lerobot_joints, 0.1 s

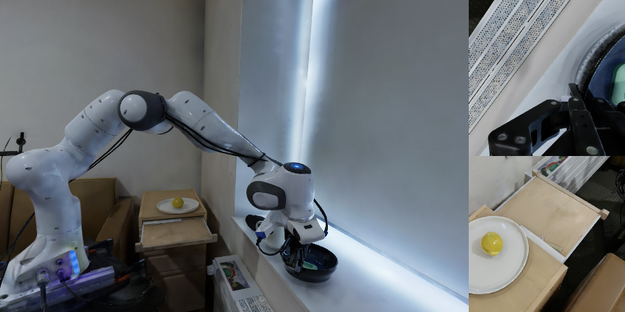R joints -52 47 -7 -87 26 138 11, 424 -600 132, 24 2 -97, 97 4 24, 8. Camera -225 -830 568, 79 59 -13, 60 -80 2
{"j1.pos": -51.5, "j2.pos": 46.7, "j3.pos": -7.3, "j4.pos": -87.1, "j5.pos": 26.2, "j6.pos": 137.7, "j7.pos": 10.9, "grip.pos": 9}

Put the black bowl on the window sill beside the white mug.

{"j1.pos": -51.5, "j2.pos": 46.7, "j3.pos": -7.2, "j4.pos": -87.5, "j5.pos": 26.4, "j6.pos": 138.1, "j7.pos": 10.7, "grip.pos": 41}
